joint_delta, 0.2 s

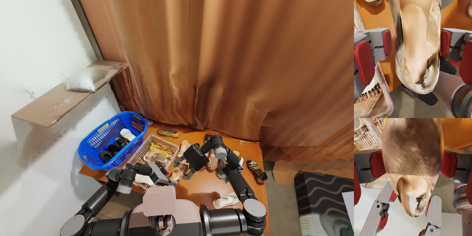R joints -29 91 -130 105 72 -110 -45, 339 -83 225, -6 52 -85, -80 -53 -27, 65. L joints -156 -114 154 -109 -55 113 -58, 292 -20 236, 16 -39 -91, -83 -55 9, 77. Camera -85 -70 1268, 67 -2 -74, -7 -100 -4

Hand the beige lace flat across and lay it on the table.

R500500500500500500500450 L500494495504500504505508
